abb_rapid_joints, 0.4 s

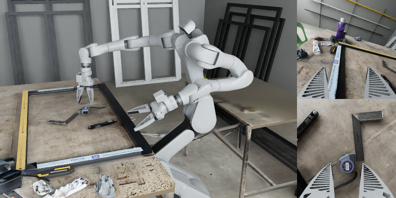R joints 6 -53 -81 -73 12 -45 73, 460 -336 85, 7 15 -99, 89 -46 0, 88. L joints 142 -17 -9 -168 -17 32 -11, 213 256 187, 92 -1 -39, 12 -94 30, 119. Base. Camera 399 1692 832, -17 -92 -34, -98 18 0
T_ROB_R: MoveAbsJ [6.0,-53.2,-81.4,-73.1,12.1,-44.6,72.9], vmax, fine, tool0;
T_ROB_R: g_MoveTo 87.5;
T_ROB_L: MoveAbsJ [141.9,-16.8,-9.3,-167.9,-17.0,31.9,-10.6], vmax, fine, tool0;
T_ROB_L: g_MoveTo 118.8;
Set_base [0.0,0.0,0.0];

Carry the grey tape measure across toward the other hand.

T_ROB_R: MoveAbsJ [4.9,-52.9,-81.5,-71.6,12.7,-43.2,71.1], vmax, fine, tool0;
T_ROB_R: g_MoveTo 89.5;
